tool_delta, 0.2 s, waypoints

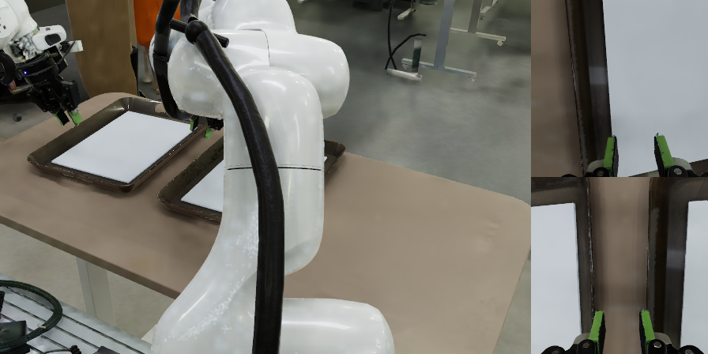R -141 626 1244, -19 94 28, 87 29 -39, 31. L -446 619 1277, 34 94 5, 87 -30 -39, 33. Camera 704, 0 52 86, 100 0 0

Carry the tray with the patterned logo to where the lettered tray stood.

R500533486500497500501 L496530508500499501499
